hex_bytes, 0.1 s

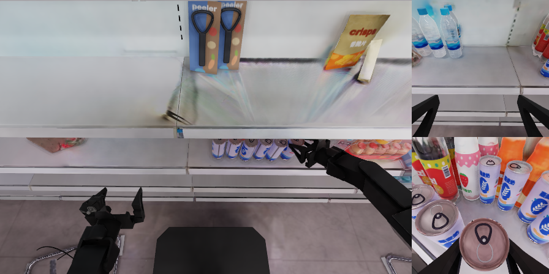R 338 606 328, -48 47 74, 84 0 54, 50. L -242 531 129, -1 35 94, 100 1 0, 99. Base. Camera 717, 0 86 51, 100 0 0

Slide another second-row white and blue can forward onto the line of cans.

7FC7D97F980E8067FEB36800800800800800800023800800800
